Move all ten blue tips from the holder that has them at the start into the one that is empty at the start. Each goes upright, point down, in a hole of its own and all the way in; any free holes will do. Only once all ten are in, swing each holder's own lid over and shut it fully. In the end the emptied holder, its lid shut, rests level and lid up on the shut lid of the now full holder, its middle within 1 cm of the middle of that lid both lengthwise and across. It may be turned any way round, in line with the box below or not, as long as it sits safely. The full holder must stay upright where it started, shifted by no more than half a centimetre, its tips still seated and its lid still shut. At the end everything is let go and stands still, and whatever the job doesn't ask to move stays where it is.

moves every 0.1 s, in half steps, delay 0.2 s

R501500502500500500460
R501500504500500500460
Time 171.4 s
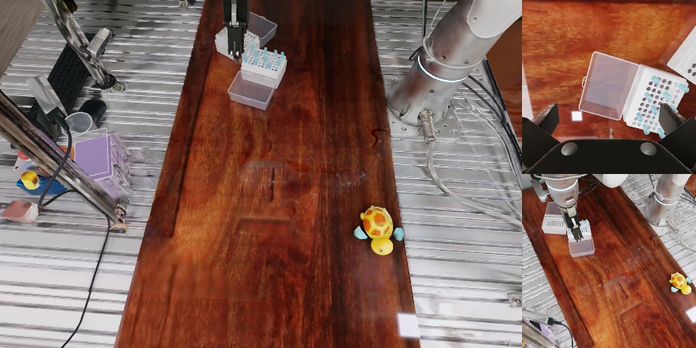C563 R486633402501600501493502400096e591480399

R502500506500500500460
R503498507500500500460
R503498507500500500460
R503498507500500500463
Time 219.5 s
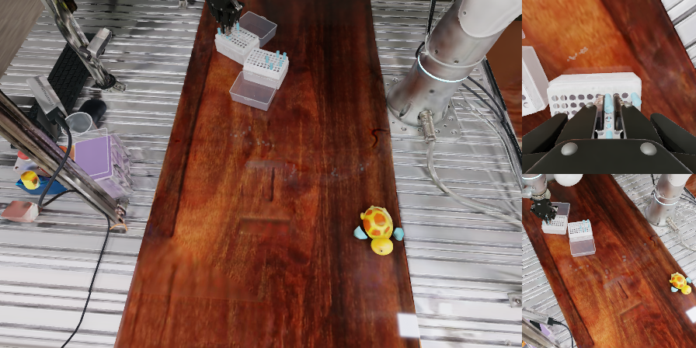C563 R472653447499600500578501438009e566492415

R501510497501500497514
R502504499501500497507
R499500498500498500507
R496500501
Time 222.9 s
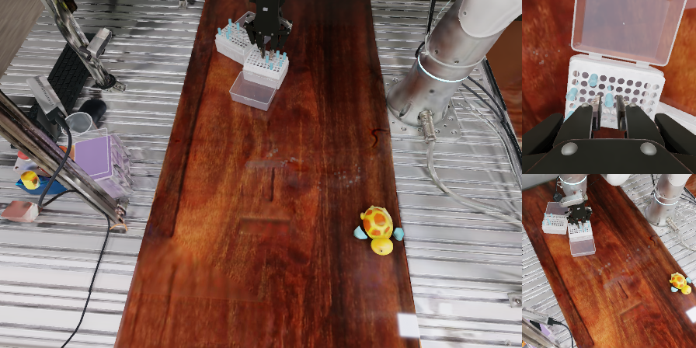C563 R503654421499600500598501480016e588481406

R500514500
R498508501500500500484
R500504500500500500484
R500502500500498500486
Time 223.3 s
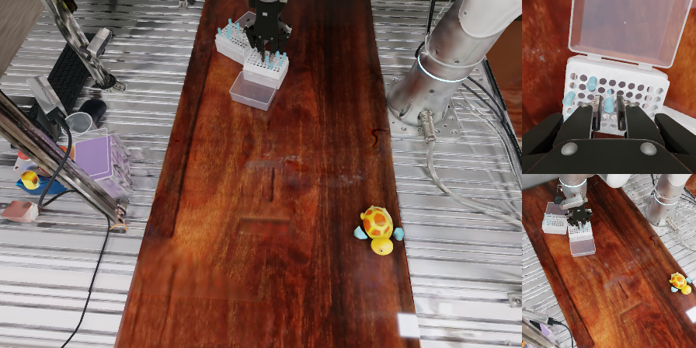C563 R503656421499600500598501479015e586482407

R498502501500498500492
R497500499500500500492
R496496500500500500492
R494490500
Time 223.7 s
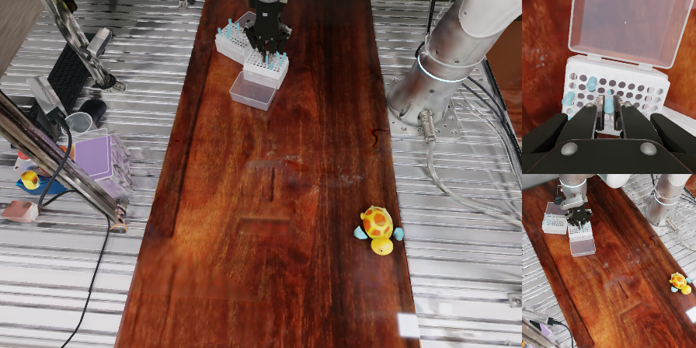C563 R503656421499600500598501480009e586482407

R493484499
R491476499
R492472501
R490468502
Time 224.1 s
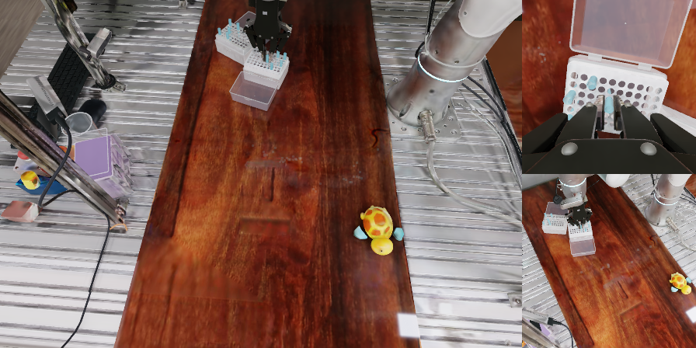C563 R503654421500600500598500480009e588482407

R489466500
R489466500
R489466500
R492466501
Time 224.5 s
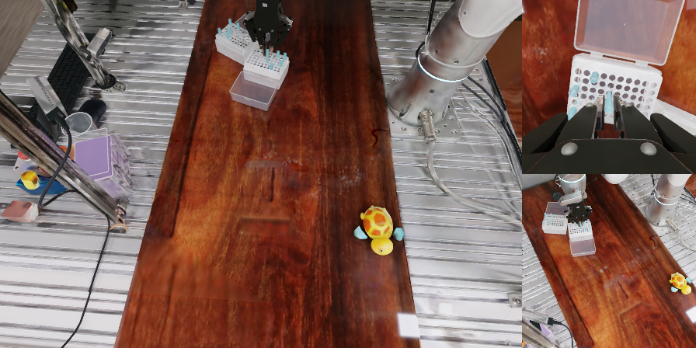C563 R503649421500600500598500480009e592481405

R492466501
R494470502
R496476501
R497486499
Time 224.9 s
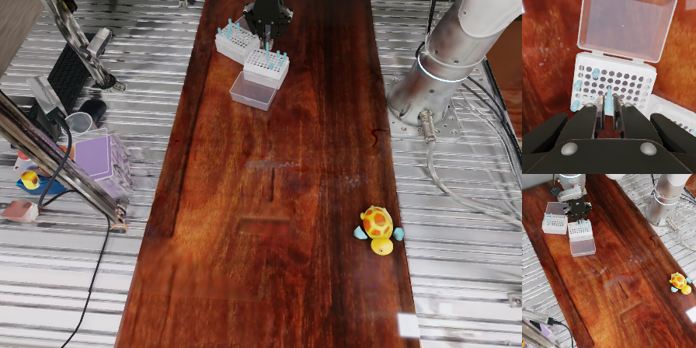C563 R503643421500600500598500480009e597480404

R496494500
R496498500
hold
hold
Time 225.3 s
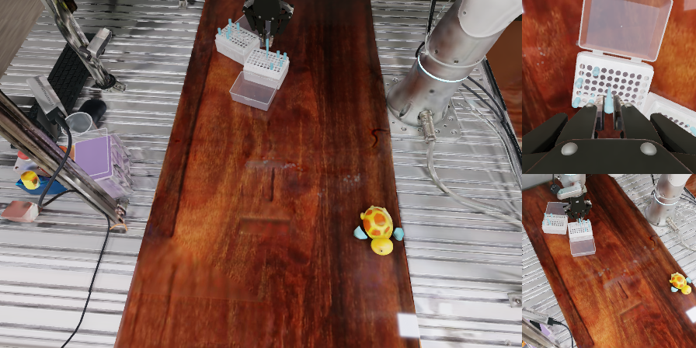C563 R503642421499600500598501480009e596480404

R472496533500520500492e474504510
R424496612497562499492e425516534
R391498697500590500492e385532557
R405498699503578503492e399534555
R447496616503536503492e449520529
R481496533501508502492
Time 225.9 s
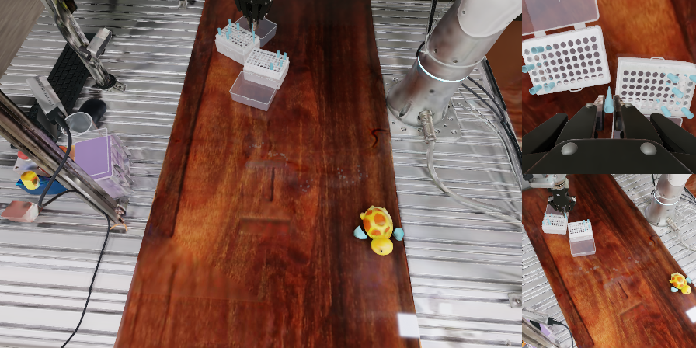C563 R489642448500600500577500436009e585483409

R493498499
hold
hold
R501506497
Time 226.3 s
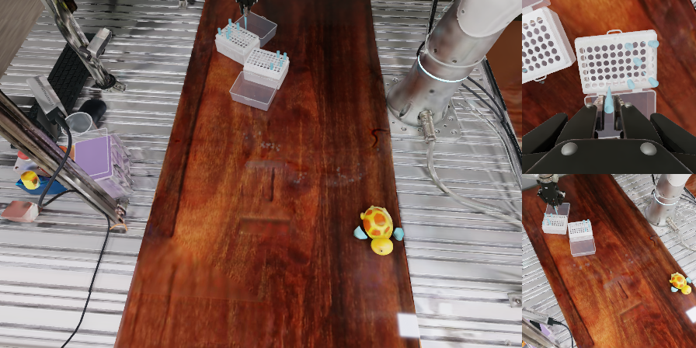C563 R487641453500600500575500433009e581485412

R503512497
R505518496
R505520496
R506520498
R504518500
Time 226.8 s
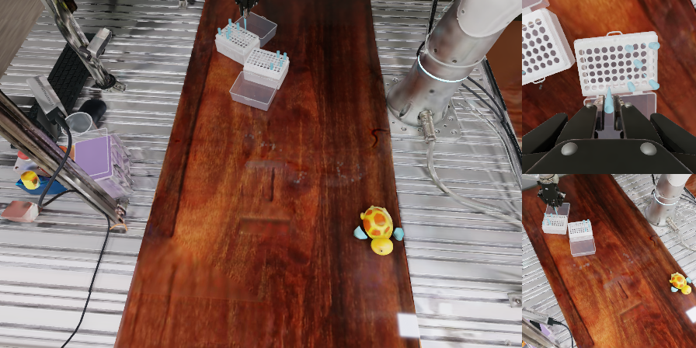C563 R487643452499600500575501433009e580485413

R504522500
R504524500
R504526500
R504528500
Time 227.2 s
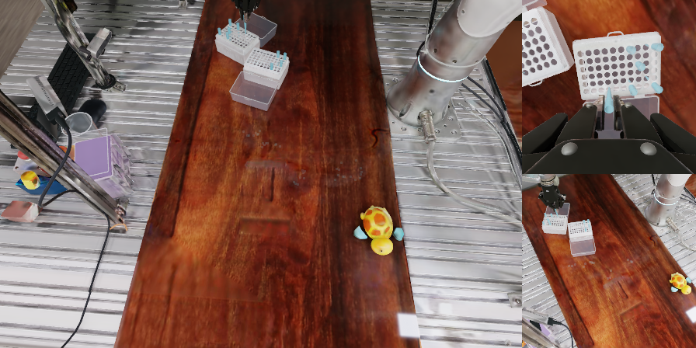C563 R487647452499600500575501433009e578486413

R504528500
R504528500
R504518500
R504516500
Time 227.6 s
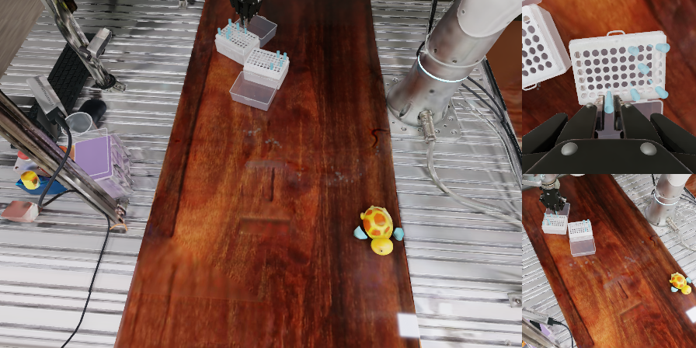C563 R487651452499600500575501433009e575487414

R500518500
R502518499
R504516500
R501514502
